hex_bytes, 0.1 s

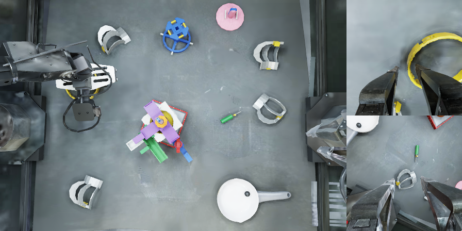R 284 475 -23, -44 89 -6, -58 -24 78, 37. L -220 703 140, 1 100 1, -99 1 -10, 23. Camera 721, 0 100 6, 100 0 0

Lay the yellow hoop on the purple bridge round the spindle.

8008008008008008006018087FF802800800800A4C
